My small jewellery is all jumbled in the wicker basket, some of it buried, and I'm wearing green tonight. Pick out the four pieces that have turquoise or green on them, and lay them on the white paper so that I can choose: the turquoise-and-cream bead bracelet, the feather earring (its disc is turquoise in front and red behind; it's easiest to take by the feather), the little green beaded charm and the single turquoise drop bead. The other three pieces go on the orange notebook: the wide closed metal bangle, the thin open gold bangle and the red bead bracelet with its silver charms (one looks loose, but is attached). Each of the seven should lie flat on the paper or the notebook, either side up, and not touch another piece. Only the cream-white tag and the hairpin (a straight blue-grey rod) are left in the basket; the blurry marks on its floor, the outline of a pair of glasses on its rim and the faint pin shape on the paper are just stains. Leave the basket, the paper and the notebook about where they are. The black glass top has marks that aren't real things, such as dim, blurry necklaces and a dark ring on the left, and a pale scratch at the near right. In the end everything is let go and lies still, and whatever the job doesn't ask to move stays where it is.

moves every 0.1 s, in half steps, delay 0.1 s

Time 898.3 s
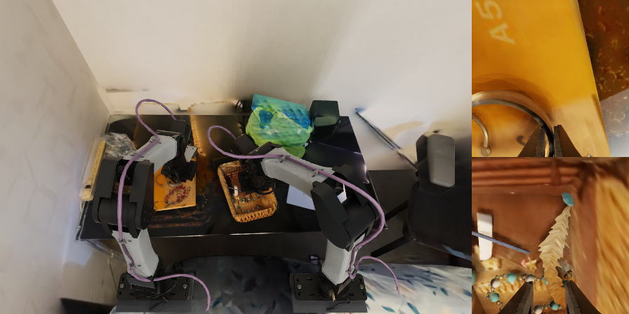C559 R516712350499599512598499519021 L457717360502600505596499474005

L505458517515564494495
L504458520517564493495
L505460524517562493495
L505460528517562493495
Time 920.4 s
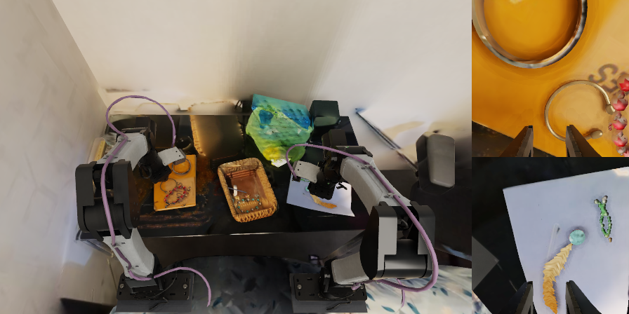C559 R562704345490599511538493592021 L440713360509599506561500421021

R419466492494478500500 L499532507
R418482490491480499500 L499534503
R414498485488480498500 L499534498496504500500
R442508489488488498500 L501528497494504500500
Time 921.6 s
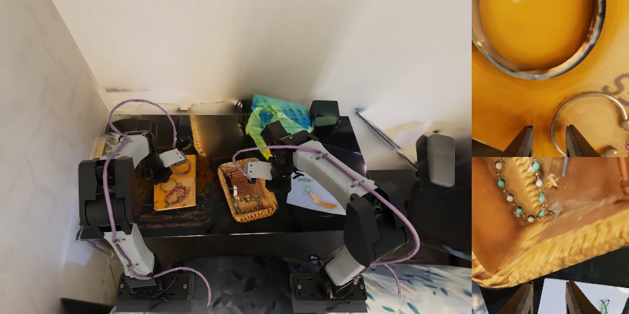C559 R527699344488599503505498600021 L440717361509599507561500421021

R439550505496484502500 L501520497
R455548507499488503500 L501518497
R462542507499490503500 L502518495496502500500
R464536506499490503500 L502518495493502499500
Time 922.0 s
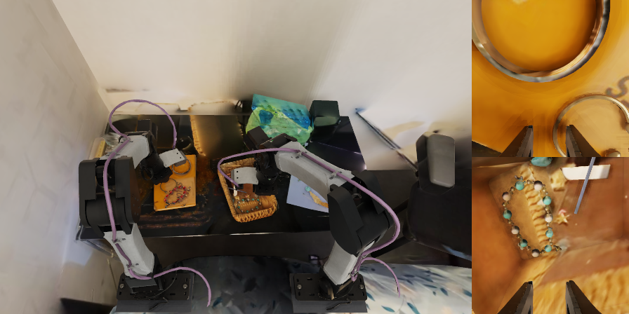C559 R519705344488599500497500600021 L440717362508599508561501421021

R469534504499492503500 L502516495493502499500
R475532502499492503500 L501512497
R477528503499492503500 L501508497
R480532499498492501500 L502508499
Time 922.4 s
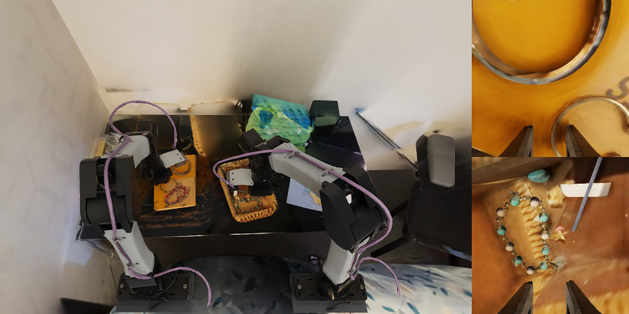C559 R516708345488599500495499600021 L440718361509599506560500420021

R481536497496492502500 L502508499
R483534496496492502500 L501508497
R485530495496494502500 L502508499500500500479
R491526493496494500500 L502508499500500500479
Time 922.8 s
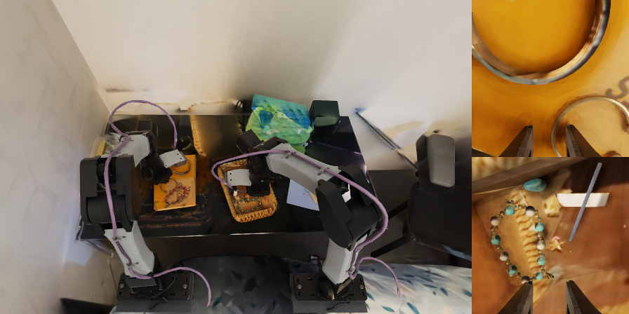C559 R515710346487599500494499600021 L440718361508599506560499420014

R492524490496496500500 L504508494497500499493
R494524490495496498500 L503508492
R494524490495496498500 L503508492
R494524490495496498500 L503508492
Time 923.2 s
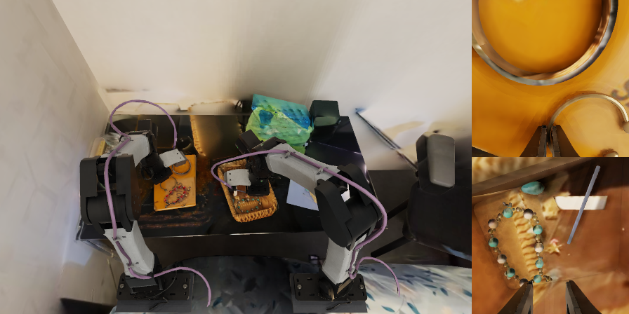C559 R514710346487599500493499600021 L439718362508599506560500420004

R496520491 L504508494
R498512494 L504508494
R500506496 L504508494
R500504496 L503508492
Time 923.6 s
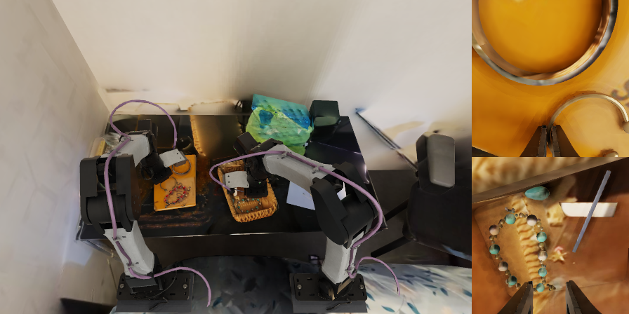C559 R513713345487599499492500600021 L439718362508599506560500420004

R502504495 L503508492
R501502497 L503508492
L503508492
L503508492
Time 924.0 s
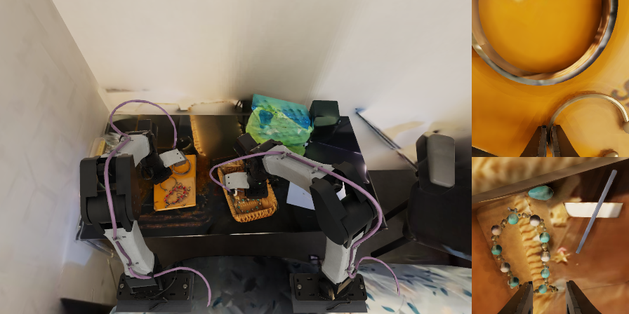C559 R513713344488599498491501600021 L439718362508599506560500420004

L503508492
L503508492
L503508492
L503508492
L503508492
L503508492
L503508492
L503508492
L503508492
L503508492
L503508492
L504500494
L503490497
L499484503
L495478509
R498514496 L488476518
R497528493 L479476523
R497528493 L481476523
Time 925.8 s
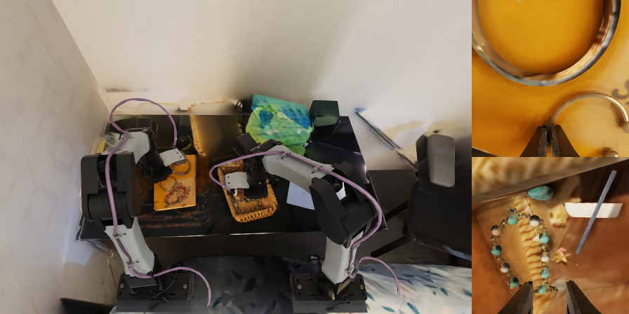C559 R513713345488599498491501600021 L439718363509600503560497420004

R499534492 L483480522
R500534496 L489484520
R501530497 L491486521506500500497
R501530497 L492490518506500500497
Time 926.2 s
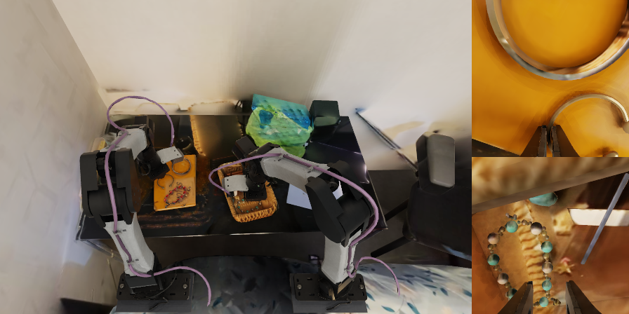C559 R513717344488599498491501600021 L437718364509600502560496420004

R499526498 L492492518509500501497
R501528497 L492496518509500501497
R502528495 L492496518507500501497
R504530494 L492498518507498501497
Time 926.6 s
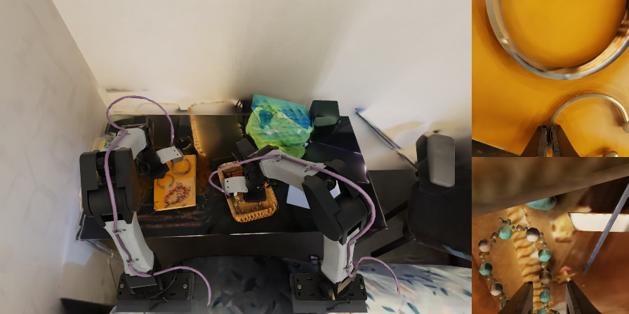C559 R513720344488599498491501600021 L437718364510600501559495420004

R504524494 L492498518507498501497
R502518495 L492498518507498501497
R502514495 L492498518508498503497
R502512495 L490498519508498503497
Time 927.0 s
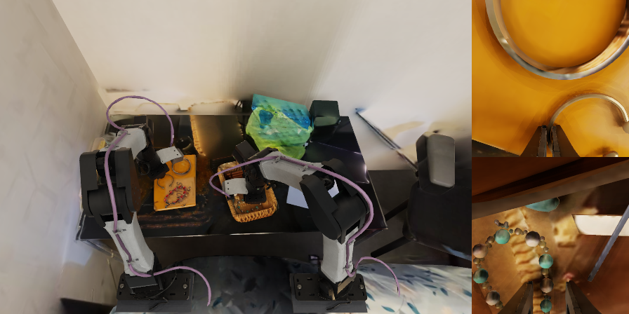C559 R513722344488599498491501600021 L437718364510600501559495420004

R504512494 L492498518507498501497
R504512494 L492498518507498501497
R504510494 L492498518507498501497
R506508493 L492498518508500503497
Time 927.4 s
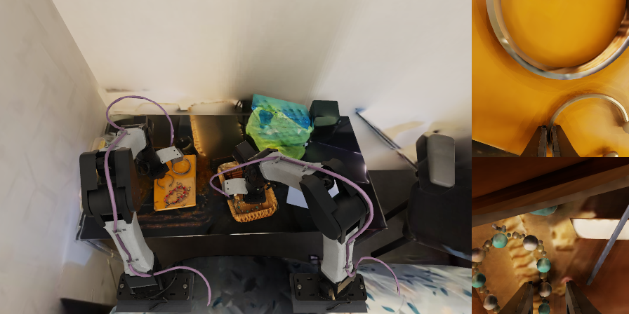C559 R512722344487599499490500600021 L437718364510599501559495420004

R506508493 L492498518508500503497
R506508493 L492498518508500503497
R506508493 L492498518508500503497
R506508493 L492498518508500503497
R506508493 L492498518508500503497
R506508493 L492498518508498503497
R506508493499502498479 L492494518508500503497
R506508493499502498479 L492488518508500503497
R508508493499502498493 L492488518508500503497
